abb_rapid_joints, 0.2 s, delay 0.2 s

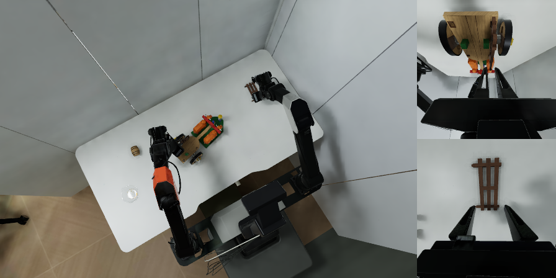R joints -2 135 -96 26 -1 2, 491 -345 43, 34 -3 -94, -8 -100 0, 58. L joints -14 130 -109 47 -25 -125, 435 138 135, 14 -48 -87, 96 29 -1, 14. Camera 119 148 1462, 20 -10 -98, -46 -89 0
T_ROB_R: MoveAbsJ [-2.0,135.0,-95.6,25.7,-1.3,1.9], vmax, fine, tool0;
T_ROB_R: g_MoveTo 58.0;
T_ROB_L: MoveAbsJ [-14.4,130.0,-108.7,47.4,-24.6,-125.3], vmax, fine, tool0;
T_ROB_L: g_MoveTo 14.4;

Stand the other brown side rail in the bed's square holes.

T_ROB_R: MoveAbsJ [-1.7,138.5,-97.6,24.1,-1.3,2.1], vmax, fine, tool0;
T_ROB_R: g_MoveTo 58.9;
T_ROB_L: g_MoveTo 14.0;
